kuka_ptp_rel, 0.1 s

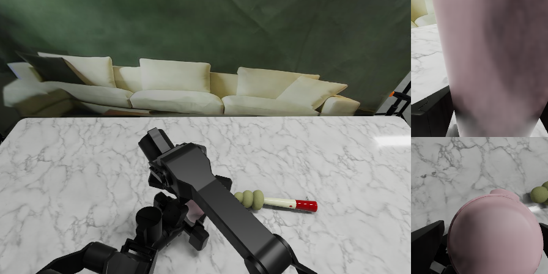R joints 38 121 117 -68 24 50, 418 13 166, 47 -14 -87, -29 -96 0, 86. L joints -19 119 38 64 22 7, 421 12 47, 72 -64 -26, -66 -75 -1, 61. Camera 83 -12 707, 68 0 -73, 0 -100 0

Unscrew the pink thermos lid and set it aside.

R: PTP_REL {A1 -0.03, A2 -0.09, A3 0.00, A4 0.02, A5 0.29, A6 0.05}
R: GRIP(84.9)
L: GRIP(46.3)
